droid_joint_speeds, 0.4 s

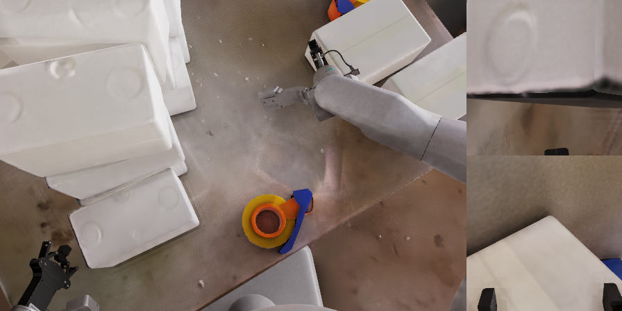R joints 74 44 -97 -90 -20 44 47, 572 -243 84, 60 -18 -78, 79 29 54, 71. L joints 59 23 -44 -122 16 -26 -41, 259 362 108, 76 -33 -56, -65 -29 -71, 0. Camera 190 29 997, 22 -4 -98, -19 -98 0

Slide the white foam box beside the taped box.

[-0.04, 0.01, 0.05, 0.00, -0.04, -0.01, 0.02, 0.00, 0.00, 0.00, 0.00, 0.00, 0.00, 0.00, 0.00, 1.00]
